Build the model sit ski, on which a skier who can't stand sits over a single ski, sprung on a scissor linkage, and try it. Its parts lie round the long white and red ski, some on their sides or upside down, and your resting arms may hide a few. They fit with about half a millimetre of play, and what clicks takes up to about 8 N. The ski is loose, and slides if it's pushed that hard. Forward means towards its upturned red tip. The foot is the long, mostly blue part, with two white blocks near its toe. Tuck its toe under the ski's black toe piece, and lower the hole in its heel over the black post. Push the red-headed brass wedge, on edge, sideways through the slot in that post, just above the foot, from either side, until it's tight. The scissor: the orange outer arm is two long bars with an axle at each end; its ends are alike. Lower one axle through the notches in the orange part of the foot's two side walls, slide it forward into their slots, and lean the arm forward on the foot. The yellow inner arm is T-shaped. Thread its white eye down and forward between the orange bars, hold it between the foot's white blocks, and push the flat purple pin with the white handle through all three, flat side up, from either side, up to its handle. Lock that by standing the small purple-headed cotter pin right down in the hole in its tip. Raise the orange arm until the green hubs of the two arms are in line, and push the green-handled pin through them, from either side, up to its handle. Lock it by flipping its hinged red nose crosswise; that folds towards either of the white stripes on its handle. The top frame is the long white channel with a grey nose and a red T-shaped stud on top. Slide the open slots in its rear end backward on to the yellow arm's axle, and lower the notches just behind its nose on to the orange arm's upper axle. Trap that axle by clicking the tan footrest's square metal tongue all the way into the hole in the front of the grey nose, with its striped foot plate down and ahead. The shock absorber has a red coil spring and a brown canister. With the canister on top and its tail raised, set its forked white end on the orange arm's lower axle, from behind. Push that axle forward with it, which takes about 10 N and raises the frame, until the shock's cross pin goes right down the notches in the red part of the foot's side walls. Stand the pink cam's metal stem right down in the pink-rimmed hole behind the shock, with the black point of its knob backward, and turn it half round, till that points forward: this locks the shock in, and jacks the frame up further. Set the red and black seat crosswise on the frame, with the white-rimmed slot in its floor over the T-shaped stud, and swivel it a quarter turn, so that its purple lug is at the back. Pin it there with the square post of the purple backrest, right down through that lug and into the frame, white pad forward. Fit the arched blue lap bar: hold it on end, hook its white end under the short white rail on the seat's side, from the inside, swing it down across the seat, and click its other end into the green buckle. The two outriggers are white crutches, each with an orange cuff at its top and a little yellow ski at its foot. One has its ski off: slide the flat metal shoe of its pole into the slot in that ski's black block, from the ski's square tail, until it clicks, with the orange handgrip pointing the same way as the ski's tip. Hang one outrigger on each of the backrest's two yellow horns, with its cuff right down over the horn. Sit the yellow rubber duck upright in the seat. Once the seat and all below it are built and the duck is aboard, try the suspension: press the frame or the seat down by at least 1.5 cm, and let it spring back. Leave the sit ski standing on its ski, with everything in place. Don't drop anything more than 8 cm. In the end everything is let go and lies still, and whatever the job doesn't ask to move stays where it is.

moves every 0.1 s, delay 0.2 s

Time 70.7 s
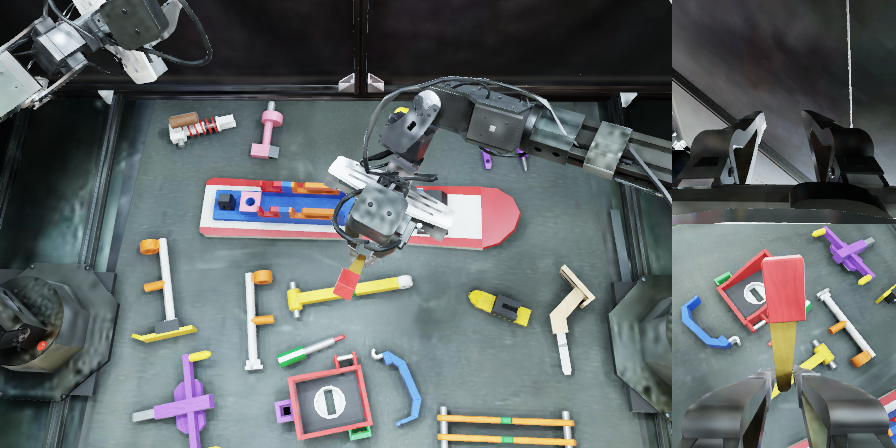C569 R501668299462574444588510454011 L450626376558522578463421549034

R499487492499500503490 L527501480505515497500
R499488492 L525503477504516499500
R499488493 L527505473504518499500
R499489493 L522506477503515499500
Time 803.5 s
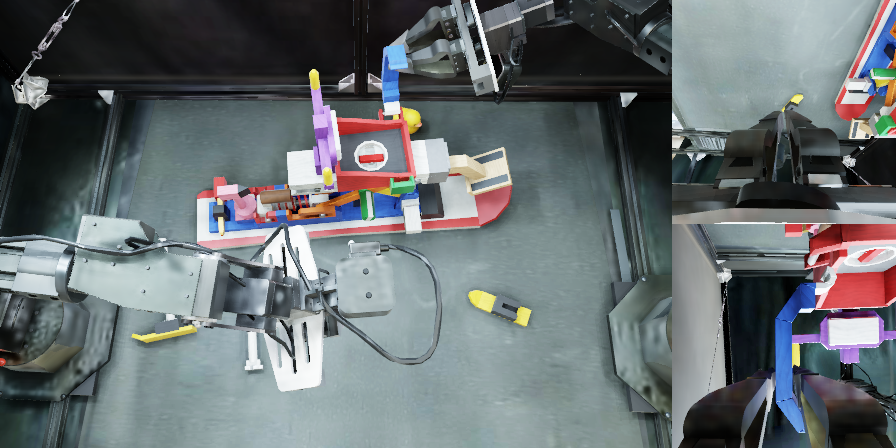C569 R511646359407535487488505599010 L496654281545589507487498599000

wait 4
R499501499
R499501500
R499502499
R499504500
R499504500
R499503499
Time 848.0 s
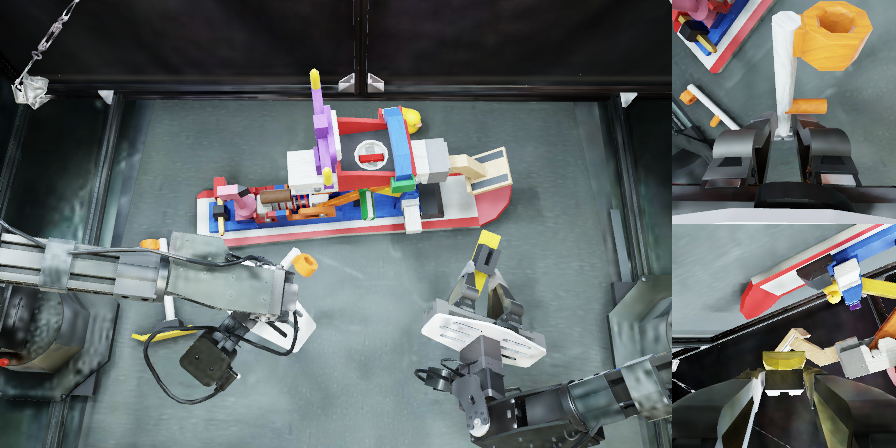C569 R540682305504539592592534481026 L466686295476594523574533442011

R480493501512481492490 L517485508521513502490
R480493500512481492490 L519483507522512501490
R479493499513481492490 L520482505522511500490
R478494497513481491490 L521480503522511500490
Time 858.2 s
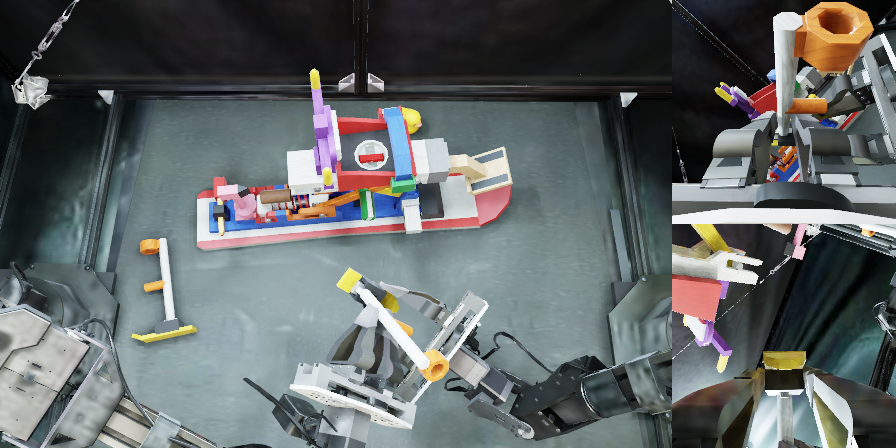C569 R504669292421493561559466573026 L507656285521511597569569478011

R499499500 L504507498
R499498501500500501490 L504506498499501502490
R499496501 L503505497
R499496502500501502490 L503506496499502502490
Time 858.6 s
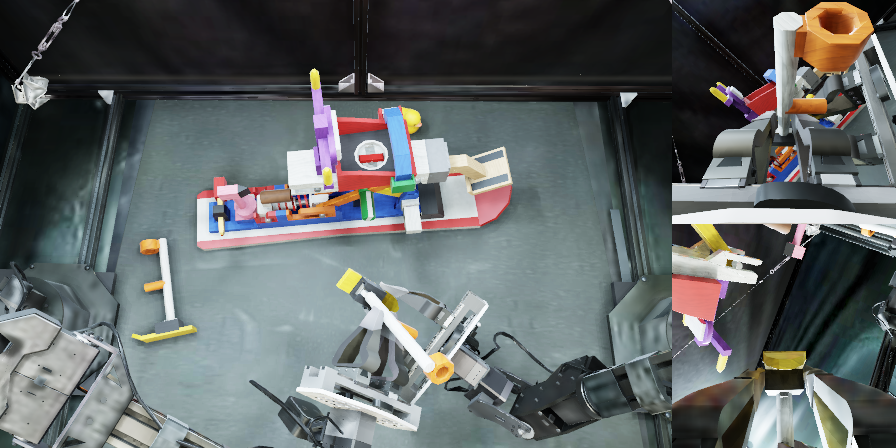C569 R504669292421493561559466573026 L508657285521511597569569478011

R499495503 L504507496498503502490
R499494502 L505508495498503502490
R499494502 L504507494498503501490
R499494502 L504507494499503501490
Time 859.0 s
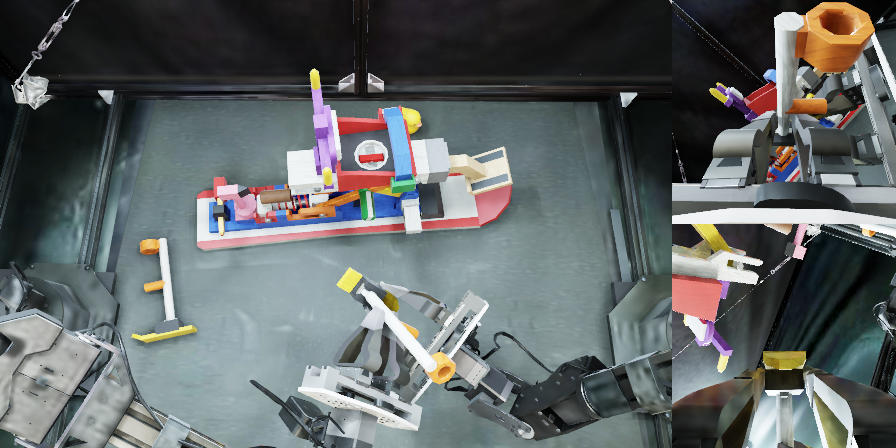C569 R505669292421493561560466573026 L508657285521511597568570478011

R498494502 L504507494499503501490
R498493502 L504507494498503501490
R498494502 L504508494498503502490
R498493502 L504507494499503501490
R498494502 L504507495499503501490
R498493502 L504507494498503501490
R498494502 L504507494498503501490
R498493502 L503507495499503501490
R498493502 L504507495499503501490
R498494502 L504508494499503502490
R498493502 L503508495498503502490
R498492502500500503490 L504509494498503502490
R498490503501501504490 L505508492498504501490
R498490503501501504490 L505509492498504502490
R498489503501501504490 L506510491498505502490
R498490503500501504490 L506511491498505502490
R497490503500500504490 L505511491498504502490
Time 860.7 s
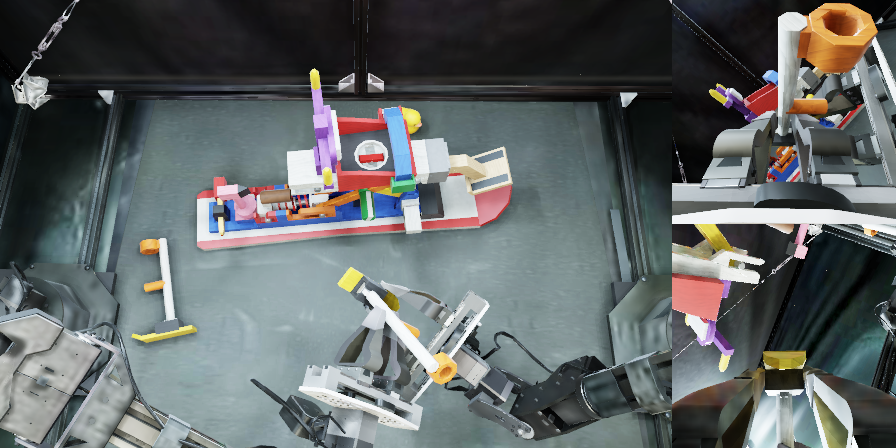C569 R505668292422492561560466572026 L509657285521510597568570478011

R497490503500500504490 L505511490497505502490
R497490503501500503490 L505511490498504502490
R497490503501500503490 L505511490498504502490
R497490503500500504490 L505511490498504502490
R497490503500500504490 L505511491498504502490
R497490503501500503490 L505511490497504501490
R498490503501500503490 L505511491498504502490
R497490503500500504490 L505510490498504501490
R497490503500500503490 L505511490498504502490
R497490503501500503490 L505511490497504502490
R497490503501500503490 L504511490498504502490
R498493502 L503508493498503501490
R498496500500499502490 L501506496498502500490
R498497500500499501490 L500504497499501500490
R498500499500499500490 L499503499499500500490
R498499499 L499503499
R498501498499499499490 L497501501499499500490
R499503497 L496500503500498500490
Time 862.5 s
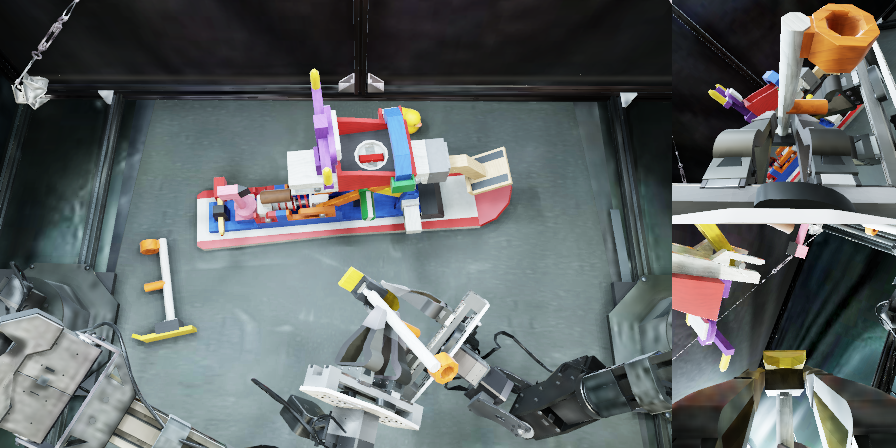C569 R505668292421492561560466572026 L509657285521511597568570478011

R499503497 L496499504
R499504497499499499490 L496497503501498500490
R500503497 L496497504
R500503498 L497498503
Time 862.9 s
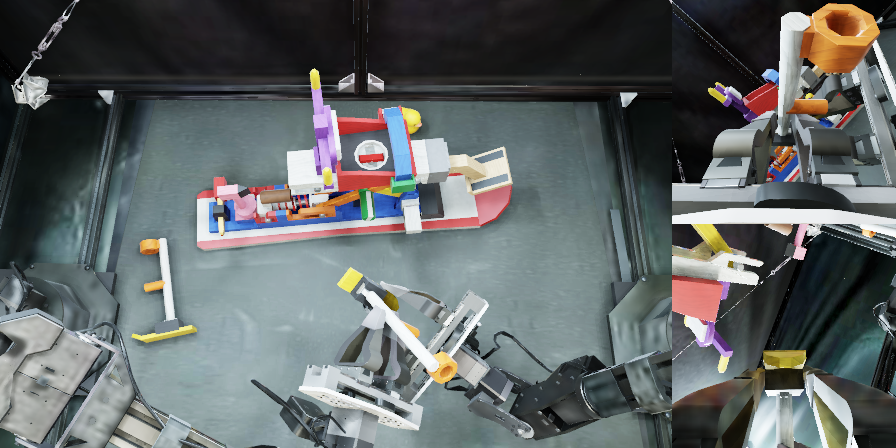C569 R505669292421493561560466573026 L508657285520511597568569478011

R500503498 L497498503
R500503498 L497497504
R499504498 L497498503
R500503498 L497498503
R500503498 L497498504
R500503498 L498498503
R500503498 L497498503
R500503498 L497498503
R500503498 L497498503
R500503498 L497498503
R500503498 L498497503
R500501499 L499499502500500500490
R500499500500500500490 L501501499
R500498500500500501514 L501502500
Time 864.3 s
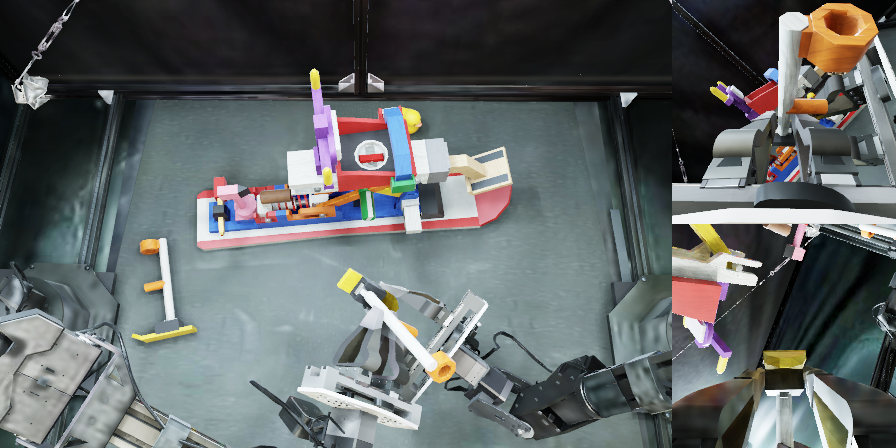C569 R504669292421493561559466573026 L508657285519511598569570479011

R499498500500500501514
R499498500501500501511
R500498499
R500498500
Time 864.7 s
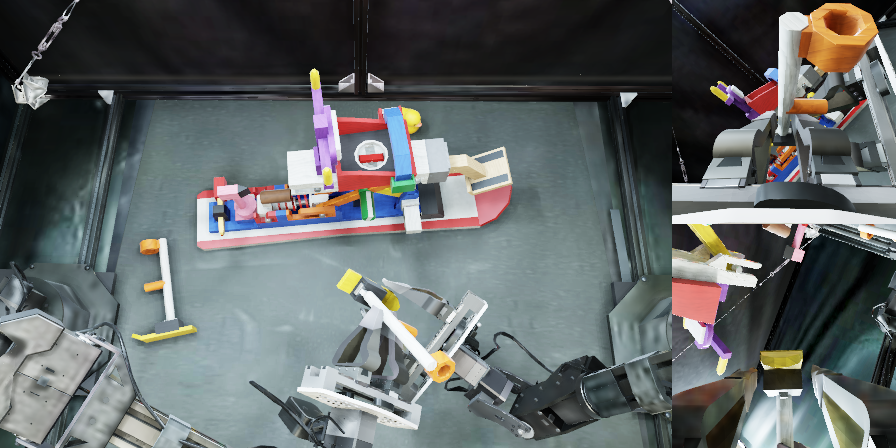C569 R505669292421493561559466573038 L508657285519511598569570479011

R499498499
hold
hold
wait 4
R502501498
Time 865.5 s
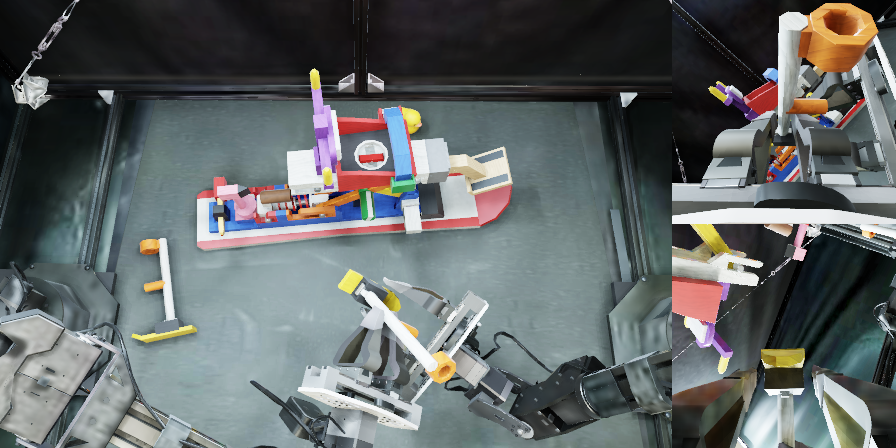C569 R505669292421493561560466573038 L508658285520511597569570478011

R504504497
R507506497
R509508498
R510509498
R510509499
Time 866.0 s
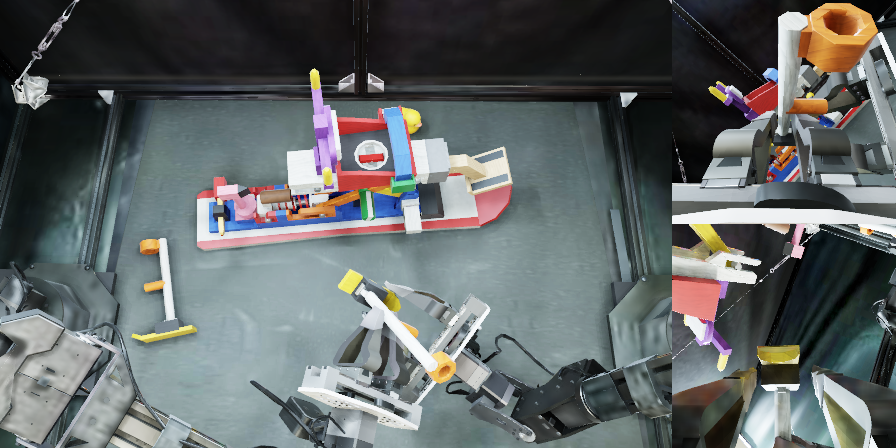C569 R506670290421491561560467573038 L508658285520511597568570478011

R510508497
R511508496499500498500
R517508490
R523510486
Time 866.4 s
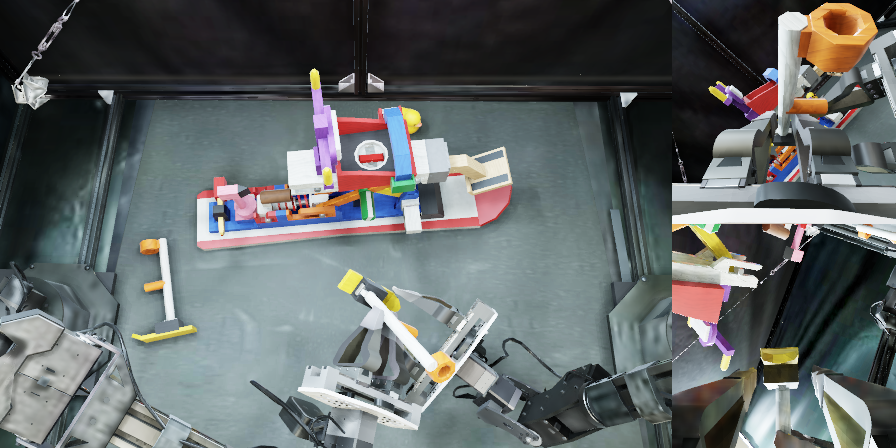C569 R508672289421492561560467573038 L508658285520511597568570478011

R531505499498507500500
R535501515496514501500
R528498519497513502500
R523495527496515503500 L499499506496499499490
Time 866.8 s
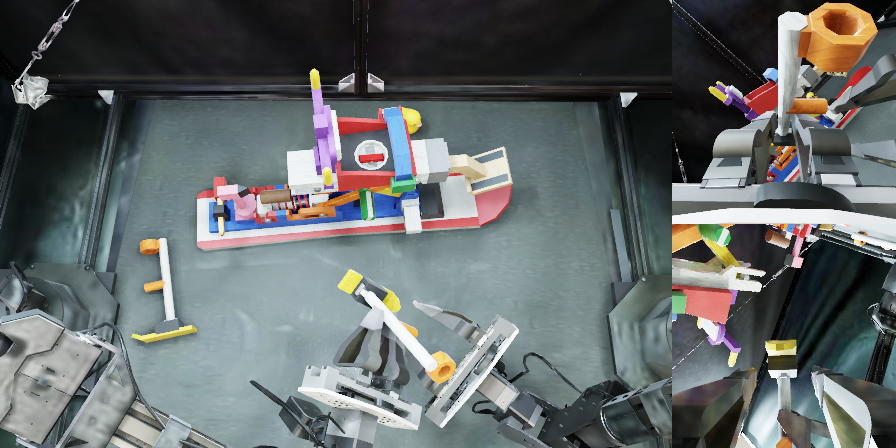C569 R517674287425493566564469570038 L508658285520511597568570478011

R520493534495518503500 L497498512492498498490
R516493530495515502500 L496498513492498498490
R515492533495516503500 L492493520488496495490
R517491536494518504500 L489492525484495493490
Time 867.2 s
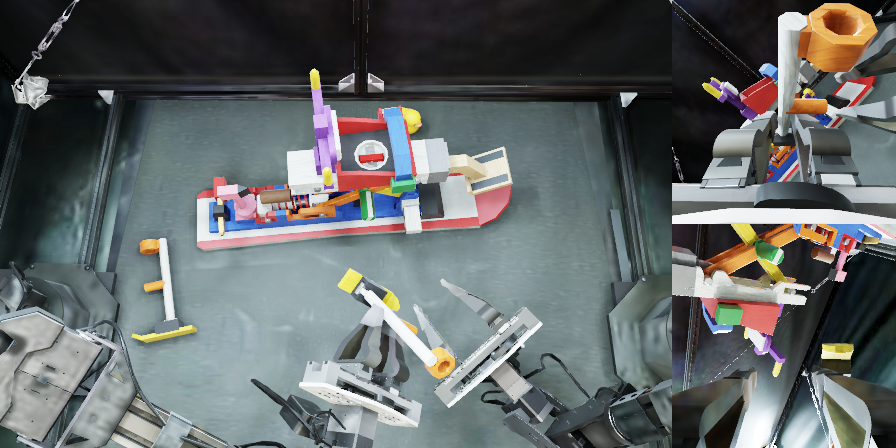C569 R523672296438495578576474559038 L508659287519516597569569476011

R513493529495514503500 L491491520487496493490
R515493530495515503510 L490492521486495493490
R518492533494517504510 L488494520483494492490
R515493527495514503506 L490493515486495493490
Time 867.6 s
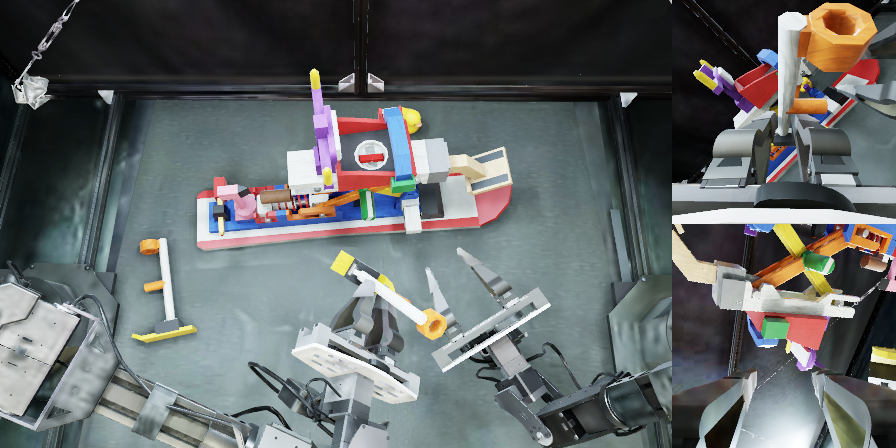C569 R528670305452497587586480547042 L505659294515529594574560469011

R517494528494515503500 L489493516486495492490
R520493530493518504500 L487495515483495491490
R526493535491521505500 L485493517480493488490
R528494536491522506500 L484492518480492488490
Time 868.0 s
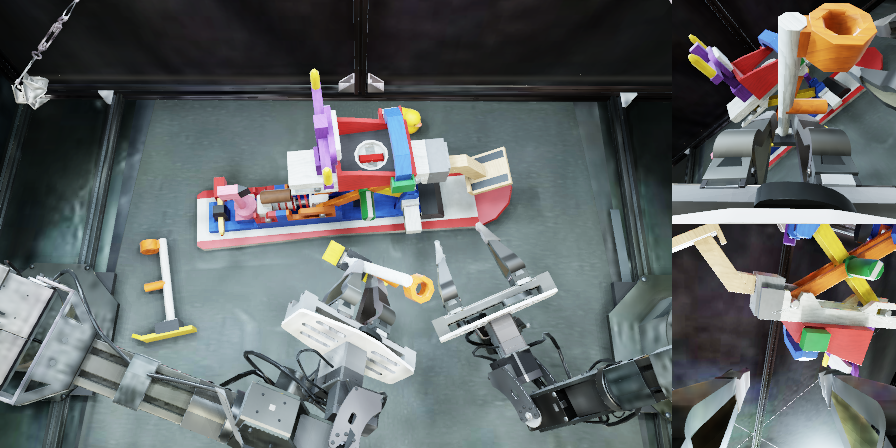C569 R533668314469502595594486531048 L502659300512545588580548465011

R529495532491521506500 L484492516480492487490
R529496529491520506500 L485493512480492487490
R520497519494514504500 L490494506487495491490
R519497517494513504500 L491494504489496492490
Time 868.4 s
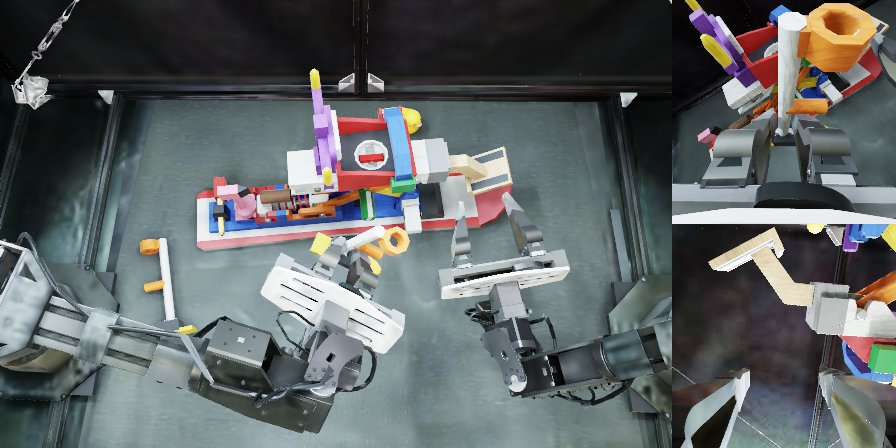C569 R543667325493511599600494508048 L497658306511563577589528464011

R518497515494513505500 L492495502489496491490
R519497516494513505500 L492494504488495491490
R514498512495509503500 L494495503491496493490
R512498509496508503500 L494495502493497494490
